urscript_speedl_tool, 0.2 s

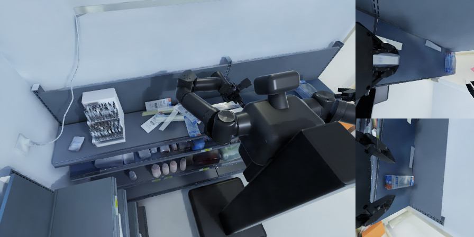R 1015 856 879, -19 56 81, 96 -7 28, 103. L 462 963 861, 61 77 20, 32 0 -95, 36. Camera 1027, 0 80 60, 100 0 0

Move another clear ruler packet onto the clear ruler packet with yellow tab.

speedl(in_tool([0.000, 0.000, 0.000, 0.00, 0.00, 0.00]), a=5) # right
rq_move(1) # right
speedl(in_tool([-0.004, -0.005, -0.004, 0.00, 0.00, 0.00]), a=5) # left
rq_move(208) # left
